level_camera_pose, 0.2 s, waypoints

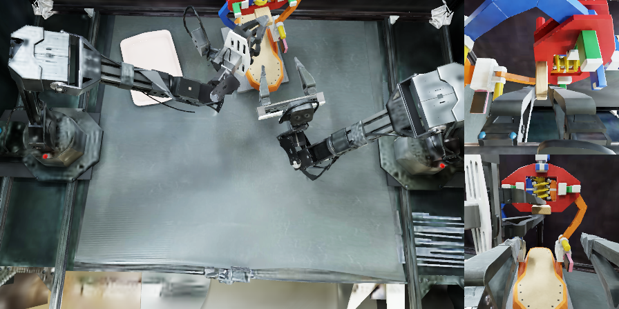R 115 736 424, -23 -29 93, 97 -7 22, 69. L 80 712 522, 52 -1 86, -1 -100 0, 14. Camera 937, 1 96 28, 100 -1 0
R529684356477471593597493522069 L520678380552499586499400500014

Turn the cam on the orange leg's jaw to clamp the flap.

R529684356477471593597494522069 L520680381551499586499400500000
